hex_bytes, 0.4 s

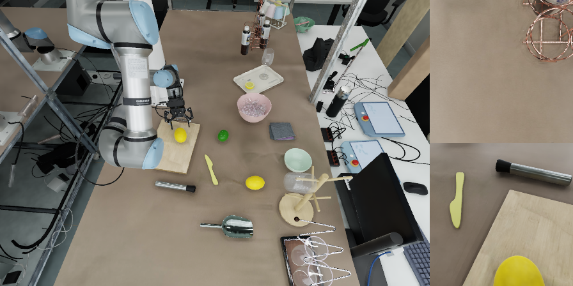R -195 930 757, 10 82 -57, -99 0 -17, 88. L 139 814 1923, -7 100 4, 5 4 -100, 88. Camera 1026, -1 82 58, 100 1 0

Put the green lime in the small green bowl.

7382DC8357B6713882000800800800800800800000
